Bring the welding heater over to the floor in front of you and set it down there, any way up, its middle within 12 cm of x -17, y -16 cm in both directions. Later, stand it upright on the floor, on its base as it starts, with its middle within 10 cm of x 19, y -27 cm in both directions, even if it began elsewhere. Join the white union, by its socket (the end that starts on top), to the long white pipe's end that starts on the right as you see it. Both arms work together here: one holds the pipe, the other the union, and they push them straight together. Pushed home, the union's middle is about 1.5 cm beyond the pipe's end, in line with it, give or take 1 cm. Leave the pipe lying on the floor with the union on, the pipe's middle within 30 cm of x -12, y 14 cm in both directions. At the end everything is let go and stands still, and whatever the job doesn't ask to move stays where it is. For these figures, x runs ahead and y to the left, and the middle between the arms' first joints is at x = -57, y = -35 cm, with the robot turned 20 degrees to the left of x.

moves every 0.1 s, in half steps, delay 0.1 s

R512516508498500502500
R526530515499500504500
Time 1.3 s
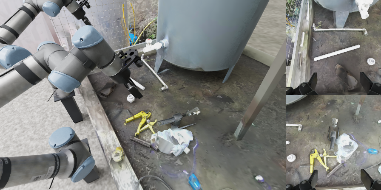C545 R496615367542588521546499411088 L412609527544586525546502411088

R551562530498502511500
R575590543497502515500
R596616555496504517500
R611634562494504522500
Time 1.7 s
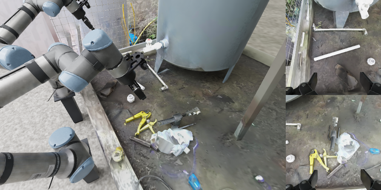C545 R502621370539590520545500411088 L412609527544586525546502411088

R619646567494504522500
R625652569495504524500
R628654571495504524500
R628654573495504524500
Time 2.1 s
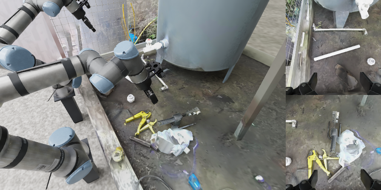C545 R515637378531593517544502410088 L412609527544586525546502411088

R628656573495504524500
R629656575495504524500
R630656574495504524500
R630656574495504526500
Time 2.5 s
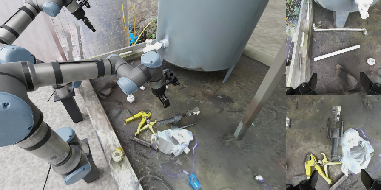C545 R531656387522596514542504409088 L412609527544586525546502411088

R630656574495504526500
R630658572495504526500
R630658572495504524500
R630658572495504524500
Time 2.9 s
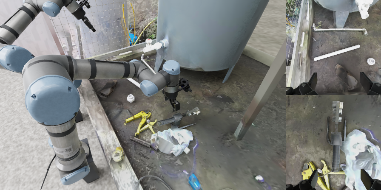C545 R546674396512599512540506409088 L412609527544586525546502411088

R623652570495504524500
R619646567495504524500
R598624557496504519500
R581602546495504515500
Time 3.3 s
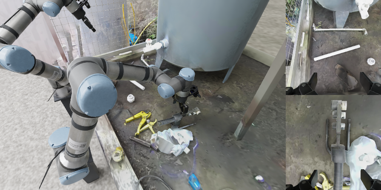C545 R561692405502600510538508408088 L412609527544586525546502411088

R556570531496502511500
R535544519497502507500
R519524510
R509512504
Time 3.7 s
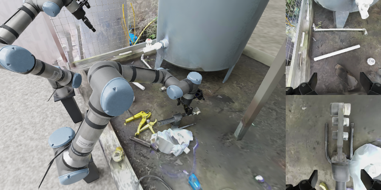C545 R569702409497600508536508407088 L412609527544586525546502411088

R504506501
R502504500
hold
hold
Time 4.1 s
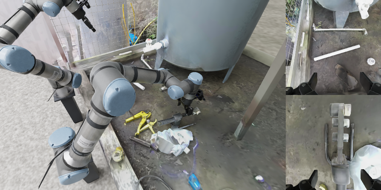C545 R570703410497600508536508407088 L412609527544586525546502411088

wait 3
R500516500
R500532500
R502558498
R502580498
R502584498
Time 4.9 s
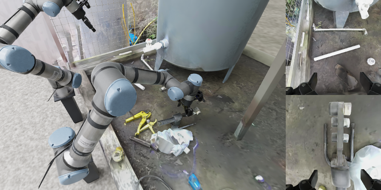C545 R570706410497600508536509407088 L412609527544586525546502411088

R500584498
R500574498
R500564498
R500546498
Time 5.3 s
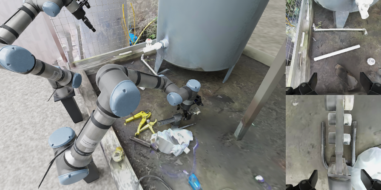C545 R570716409497600508536509407088 L412609527544586525546502411088

R500530498
R500516498500500500460
R500506500500500500460
R498500500500500500460
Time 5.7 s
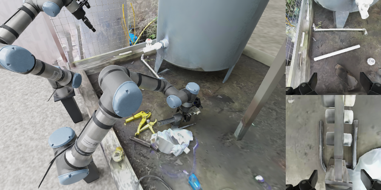C545 R570720409497600508536509407088 L412609527544586525546502411088

hold
R498496500500500500460
R500496500500500500460
R500496500500500500460
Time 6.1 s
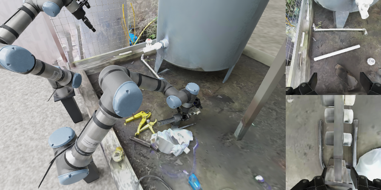C545 R570721409497600508536508407053 L412609527544586525546502411088

R500496500500500500460
R500496500500500500460
R500496500
R500496500
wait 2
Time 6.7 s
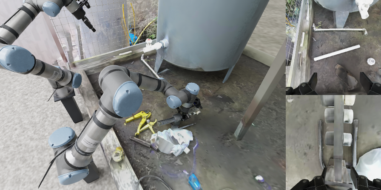C545 R570721409497600508536508407053 L412609527544586525546502411088

hold
R502496502
R502496502
R510494520
R517494541
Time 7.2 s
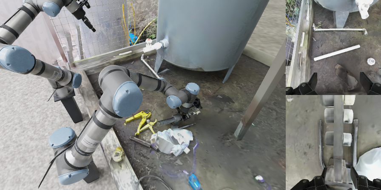C545 R570721409496600508536508407053 L412609527544586525546502411088

R525482558
R528476572
R521440561
R516404548
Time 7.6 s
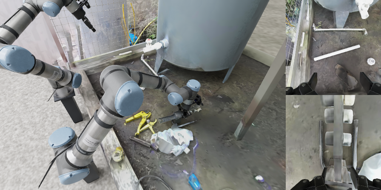C545 R573718415497600508536509407052 L412609527544586525546502411088

R504374540
R493352534
R455356548500496500490
R419374562500492500490
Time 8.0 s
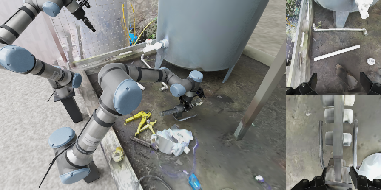C545 R574705420497600508536508407052 L412609527544586525546502411088

R376412580500488500490
R344448591500486500490
R321478598500484500490
R309494602500484500490
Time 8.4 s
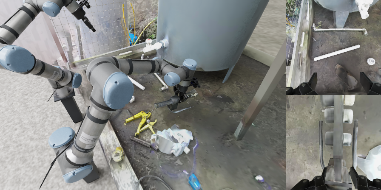C545 R561692428496600508539508408052 L412609527544586525546502411088

R303502604500484500490
R301506604500484500490
R299508604498484498490
R299508604498484498490
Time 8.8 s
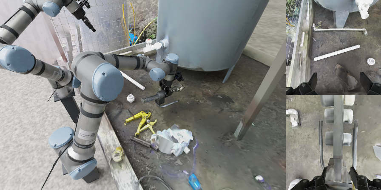C545 R538692441496600507545508411052 L412609527544586525546502411088

R299508604498484498490
R299510604500484500490
R299510604500484500490
R299510604500484500490
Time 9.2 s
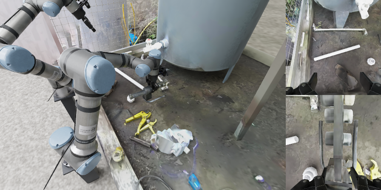C545 R514693454496600506551508414052 L412609527544586525546502411088

R297510605500484500490
R297510605498484500490
R297510603498484500490
R299508602498482500490
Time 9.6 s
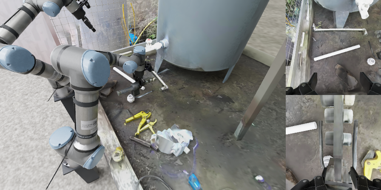C545 R490694467495600506557507418052 L412609527544586525546502411088

R306520599500484500490
R314530595500484500490
R347554578500488498490
R378576561498490498490
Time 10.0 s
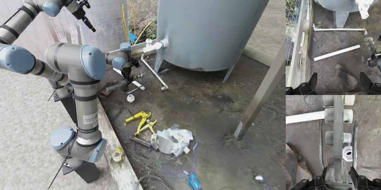C545 R467695479495600505562507422052 L412609527544586525546502411088

R417598540498494498490
R446610526
R468610515
R483606508
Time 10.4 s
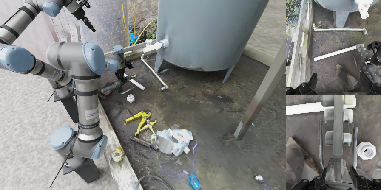C545 R455705485495600505565507424052 L412609527544586525546502411088

R490580502
R494556501
R496534499
R498520498
